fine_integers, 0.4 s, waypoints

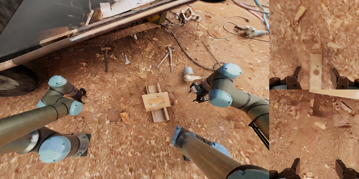R 347 -424 111, 0 0 -100, 97 26 0, 66. L 331 445 14, 0 0 -100, 99 -17 0, 56. Camera 89 -14 759, 43 3 -90, 3 -100 -2
34740,-42401,11115,-19138,-24865,26,6586,33128,44515,1375,-23985,-20206,19,5586

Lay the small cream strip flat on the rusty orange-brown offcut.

34903,-44457,11223,-19035,-24986,30,6547,33050,44527,1418,-23981,-20188,17,5583
